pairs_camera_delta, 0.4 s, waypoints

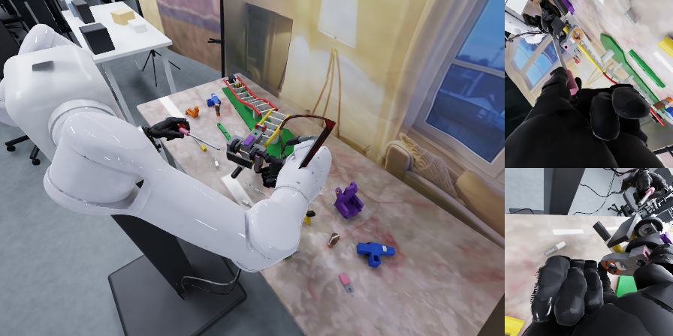R 12 1 850, -86 -37 34, 0 -66 -75, 72, tips -41 -106 184, -39 -199 190, -18 -134 104, -4 -136 98, 14 -135 95. L -254 -137 907, 84 20 -51, 50 -65 57, 15, tips 16 142 191, 13 167 180, 1 131 108, 14 131 99, 30 132 94. Camera 773, 0 -66 -75

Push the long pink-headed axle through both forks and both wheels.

R: position x=-2 y=+3 z=-2 rotation rx=-0.1 ry=+0.0 rz=+0.0 grip=-8 thumb thumb_x=-1 thumb_y=+0 thumb_z=+0 index index_x=+0 index_y=+0 index_z=+0 little little_x=+0 little_y=+0 little_z=+0 | L: position x=+0 y=+0 z=+0 rotation rx=-0.1 ry=-0.1 rz=+0.0 grip=-15 thumb thumb_x=+0 thumb_y=+0 thumb_z=+0 index index_x=+0 index_y=+0 index_z=+0
